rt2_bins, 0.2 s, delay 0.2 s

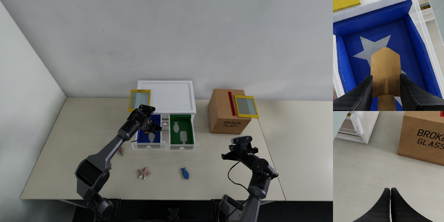R 240 -312 259, 68 15 -72, 21 -98 -1, 0. L 359 98 239, 36 -9 -93, -25 -97 -1, 29. Camera -100 12 1055, 57 -1 -82, 1 -100 2

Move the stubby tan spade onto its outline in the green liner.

0 128 128 128 128 128 128 255 128 128 128 128 128 128 253
